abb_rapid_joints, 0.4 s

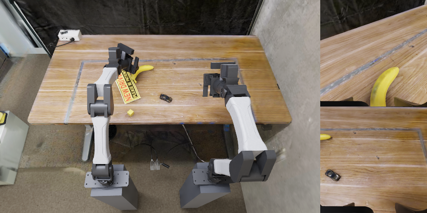R joints 0 72 71 -42 0 0, 333 -248 227, 73 1 -68, 1 -100 0, 74. L joints -3 140 114 -5 27 17, 640 153 83, 74 -50 -45, -57 -82 -3, 74. Camera -195 25 965, 52 -3 -85, -3 -100 2
T_ROB_R: MoveAbsJ [0.1,71.9,70.9,-41.8,-0.4,-0.5], vmax, fine, tool0;
T_ROB_R: g_MoveTo 74.0;
T_ROB_L: MoveAbsJ [-2.7,139.5,113.8,-4.9,27.5,17.3], vmax, fine, tool0;
T_ROB_L: g_MoveTo 74.0;

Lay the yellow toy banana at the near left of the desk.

T_ROB_L: MoveAbsJ [-3.2,141.2,113.8,-6.3,28.4,18.2], vmax, fine, tool0;
